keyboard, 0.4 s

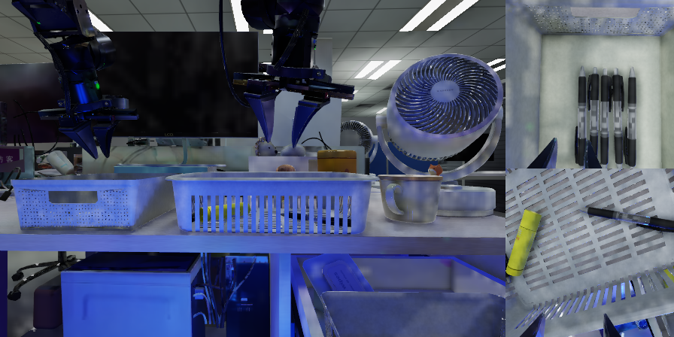R 42 -36 414, -7 92 38, 88 23 -41, 37. L -288 -20 537, 0 89 46, 100 0 -1, 19. Camera 103, 0 2 100, 100 0 0

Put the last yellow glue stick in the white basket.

R> a68 f24 w48 k1 e15 j9
